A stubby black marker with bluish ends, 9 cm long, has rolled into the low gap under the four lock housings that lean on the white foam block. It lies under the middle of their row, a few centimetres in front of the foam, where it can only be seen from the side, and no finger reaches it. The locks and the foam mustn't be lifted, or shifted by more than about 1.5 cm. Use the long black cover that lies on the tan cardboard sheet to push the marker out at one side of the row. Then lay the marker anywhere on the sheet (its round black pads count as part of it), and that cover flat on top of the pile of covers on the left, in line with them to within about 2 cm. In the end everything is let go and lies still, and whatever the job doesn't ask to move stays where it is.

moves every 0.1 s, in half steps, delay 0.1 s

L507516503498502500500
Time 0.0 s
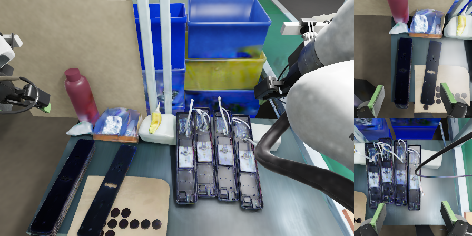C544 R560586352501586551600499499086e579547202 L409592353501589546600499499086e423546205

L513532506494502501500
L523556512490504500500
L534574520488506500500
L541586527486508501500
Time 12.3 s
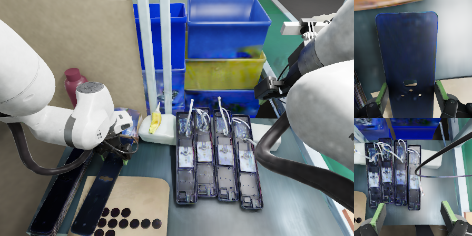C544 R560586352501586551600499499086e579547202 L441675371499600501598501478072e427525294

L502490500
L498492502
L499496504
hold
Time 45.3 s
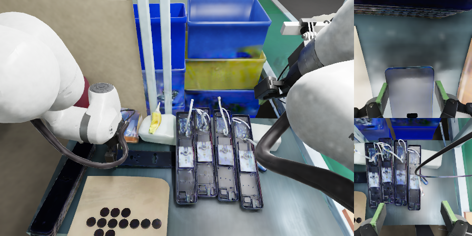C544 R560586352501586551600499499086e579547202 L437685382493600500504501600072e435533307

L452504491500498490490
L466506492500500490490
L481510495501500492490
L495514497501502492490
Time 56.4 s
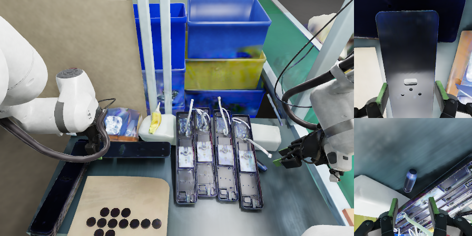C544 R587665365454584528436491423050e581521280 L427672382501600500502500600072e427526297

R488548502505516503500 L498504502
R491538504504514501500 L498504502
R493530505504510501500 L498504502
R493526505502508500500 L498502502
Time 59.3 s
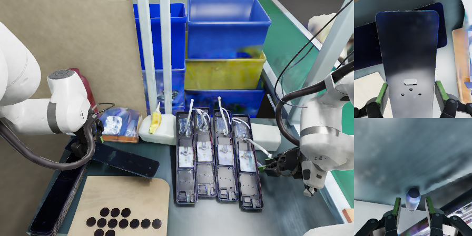C544 R580682369455580539427491433040e587528298 L418673381499600500541501591072e425527298

R494514509 L463500476500556498490
R496512509 L463500476500556498490
R497508507 L463500476500556498490
R499506506 L463498476499556496490
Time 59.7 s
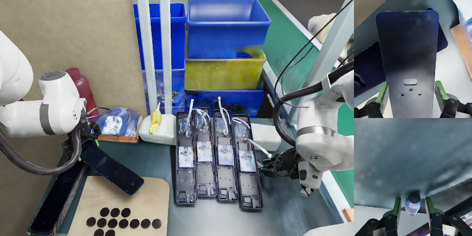C544 R580684370455580539427491433040e588529301 L413673380499600499562501579072e423527298

R501504504 L463498476501556496490
L463498476501556496490
L465498476502556498490
L467498475502556498490
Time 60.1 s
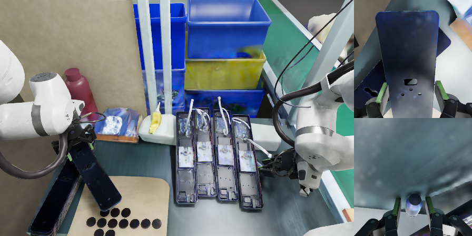C544 R579685371455580539427491433040e588530302 L406674379499600498581501559072e421527298

R500498502500500500494 L473500476502556498490
R500498500500500500494 L476502480502556498490
R500500500500500500490 L483504483502556498490
R500500500500500500494 L487506484502556498490
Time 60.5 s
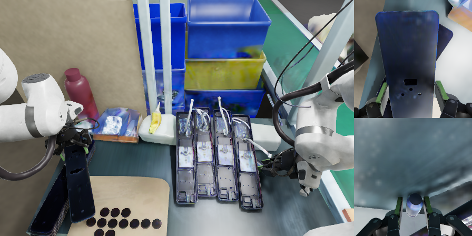C544 R579684371455580539427491433033e588530302 L402674377499600498594501535072e420527298

R500500500500500500468 L489508486502556498490
R500500500500500500472 L492510487502554498490
R500500500500500500474 L490514490502552498490
R500500500500500500474 L490518490502550498490
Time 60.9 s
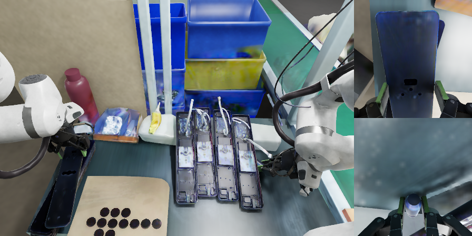C544 R579684371455580539427491433026e588530302 L401675377500600498600500505072e419527299

R500500500500500500474 L492524489502538500490
L494528491502526500490
L496526491502516500490
L498526490500510500490
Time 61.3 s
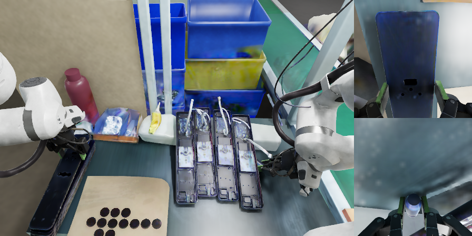C544 R579684371455580539427491433026e588530302 L400677377499600498600501491072e418528301

L496524491500506498490
L497524492
L497520494
L497518496
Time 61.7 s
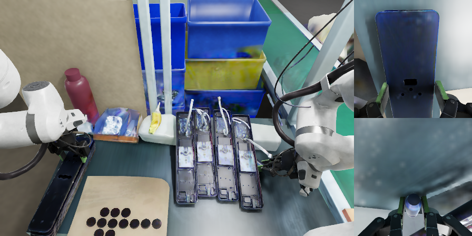C544 R579684371455580539427491433026e588530302 L400680376499600497599501489072e418529303

L498516498
L498512498
L498508498
L498506500
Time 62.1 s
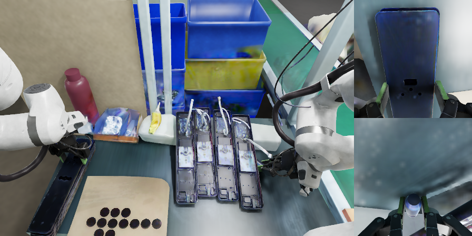C544 R579684371455580539427491433026e588530302 L400682376499600497599501488072e418530304

L500504500
hold
hold
hold
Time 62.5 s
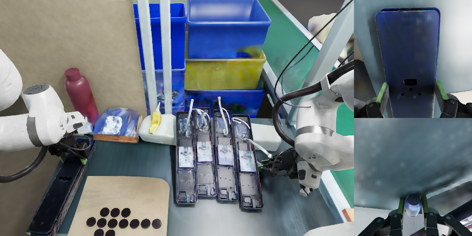C544 R579684371455580539427491433026e588530302 L399682376500600498599500488072e418530305

hold
hold
hold
hold
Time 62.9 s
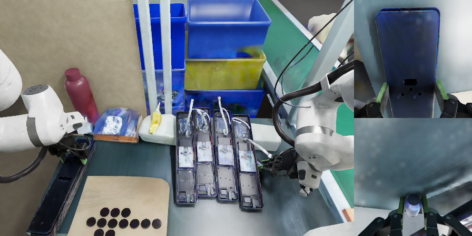C544 R579684371455580539427491433026e588530302 L399683376500600498599500488072e417530305

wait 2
R502496498 L500500498502500500515
R506494497 L500498498502500500515
R519486492 L500498498500500500515
R534480486 L501500496500500500506
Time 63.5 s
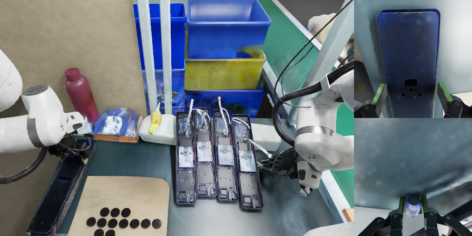C544 R580684371455580539427491433026e588530301 L399683376500600499599500488086e417530305

R555470478 L501488496
R570460473500500500490 L501476496
R558424471498492500490 L501448492
R537390471496484499490 L499422486
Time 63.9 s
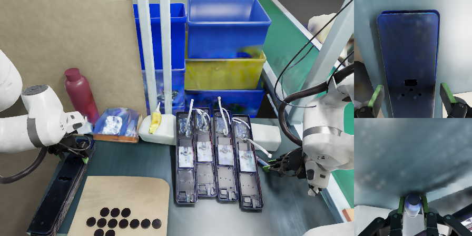C544 R588683370457582538427493432026e589529299 L399682377500600499599500488086e417529304

R511354474495474497490 L497390472
R493328475495470495490 L492364459
R486362470495478497490 L492390459
R487362462495478497490 L494402458
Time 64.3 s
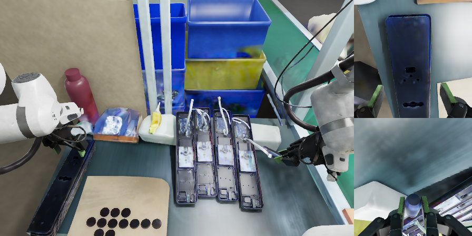C544 R592667371456584531437495423026e585523286 L399670376501600500599499486086e417525294

R488364455493474495490 L494414458494496503500
R486370456491472494490 L496442464494496503500
R483374460491474494490 L493462473494496503500
R481390465493476493490 L492482477494496503500
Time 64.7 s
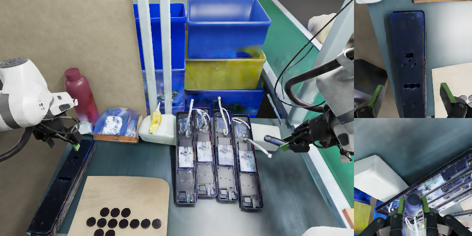C544 R590648370456586524448497414026e578520271 L399658373501600501599499486086e417521282

R460416469493476493490 L490494479495496505500
R438438471491476494490 L491496481495496505500
R422454472491476494490 L491496483495496505500
R410464474491474494490 L494494487496496503500
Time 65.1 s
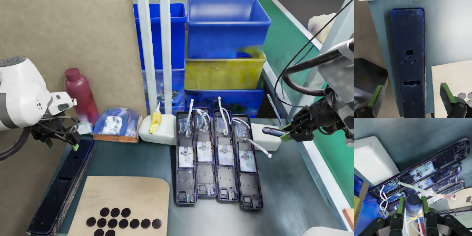C544 R584636369456588518460499408026e573519261 L399657372501600500599499486086e417521280

R410468474491474494490 L497492492
R410468474491474494490 L502494498
R436474475491482496490 L504498499
R438482471491484497490 L506500501
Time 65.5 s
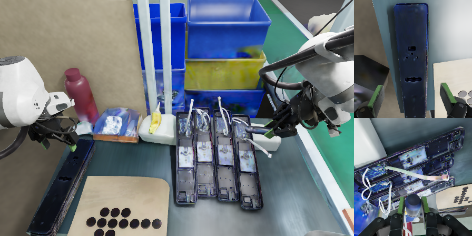C544 R569632369457589512473500404026e570520258 L398656371500600499599500488086e417521279

R435488465491484497490 L504502501
R422494461491480497490
R439494464493486497490
R436498461494488499490
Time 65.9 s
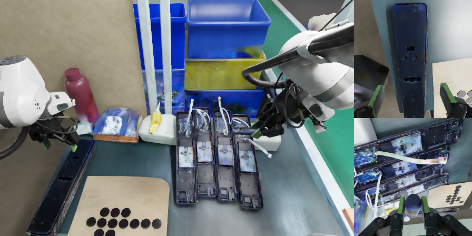C544 R558631367457590507483500402026e569520256 L399656371500600499599500488086e417521279

R433502457494488501490
R422508453494486503490
R437510457494490503490
R435512455494490503490
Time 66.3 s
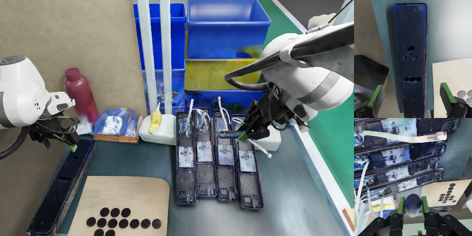C544 R547631364456590503491499400026e568520255 L398656370500600499599500488086e417521279

R433512457496488501490
R425516455496486501490
R442514462498490500490
R441516464498490500490
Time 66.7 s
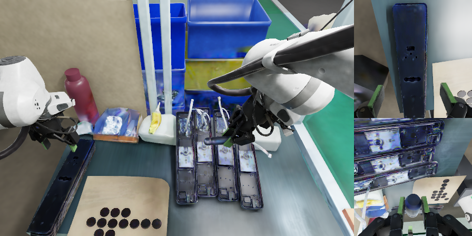C544 R535633360455589498499497400026e568520255 L398656370500600499599500488086e417521279

R439518466498490500490
R426520465498486502490
R442520472498490500490
R440526474498490500490
